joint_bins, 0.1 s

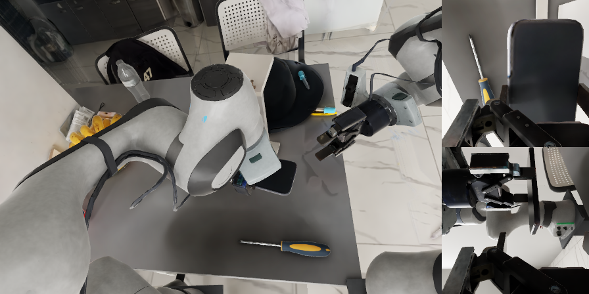R joints -20 6 5 -137 50 71 114, 315 -119 277, -45 89 -9, 11 -5 -99, 88. L joints -36 -37 -4 -155 -1 125 72, 287 27 267, 11 -4 -99, 93 -36 12, 78. Camera -12 -15 868, 52 17 -83, -2 -98 -21

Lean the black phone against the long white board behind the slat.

130 125 131 123 132 131 128 138 128 128 128 128 128 128 128 108
